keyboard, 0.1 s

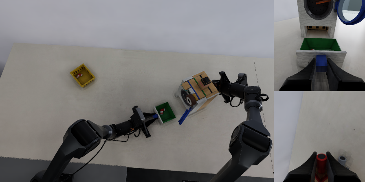R 395 885 413, -33 71 63, 33 71 -63, 17. L 90 938 253, 89 26 38, 40 -1 -92, 18. Camera 966, 0 92 39, 100 0 0

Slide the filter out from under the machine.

R> x17 L> x18
